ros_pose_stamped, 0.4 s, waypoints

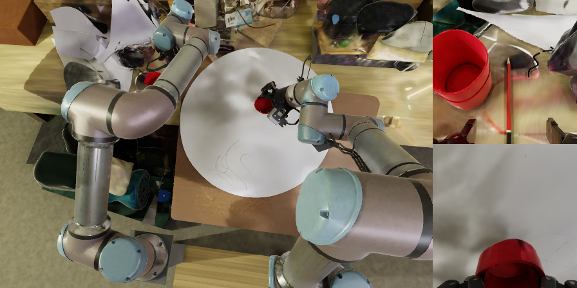R 595 -58 95, 25 50 -83, -73 -47 -50, 54. L 775 387 37, -16 40 -90, 84 53 9, 86. Camera 82 0 982, 35 11 -93, 13 -99 -7
right_pose: {position: {x: 0.5950, y: -0.0576, z: 0.0946}, orientation: {x: -0.857, y: 0.425, z: -0.002, w: 0.293}}
right_gripper: {position: 0.0536}
left_pose: {position: {x: 0.7754, y: 0.3868, z: 0.0370}, orientation: {x: -0.461, y: -0.859, z: -0.143, w: 0.172}}
left_gripper: {position: 0.0855}

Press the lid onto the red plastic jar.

right_pose: {position: {x: 0.5950, y: -0.0576, z: 0.0946}, orientation: {x: -0.857, y: 0.425, z: -0.001, w: 0.293}}
right_gripper: {position: 0.0876}
left_pose: {position: {x: 0.7783, y: 0.3802, z: 0.0707}, orientation: {x: -0.460, y: -0.860, z: -0.145, w: 0.169}}
left_gripper: {position: 0.0874}
